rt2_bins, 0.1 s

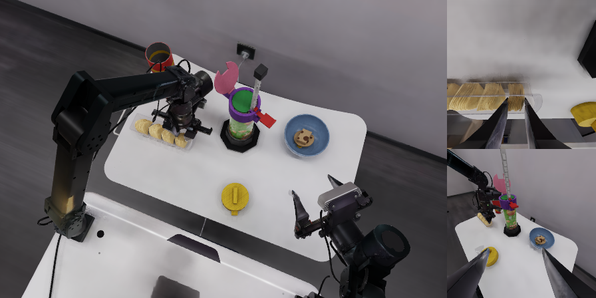R 257 -211 242, 69 64 -34, 68 -73 0, 87. L 327 151 46, -21 0 -98, -2 -100 0, 26. Camera 75 -68 912, 28 10 -95, 34 -94 0

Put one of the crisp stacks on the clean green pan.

0 128 128 128 128 128 128 0 127 129 140 127 126 130 186
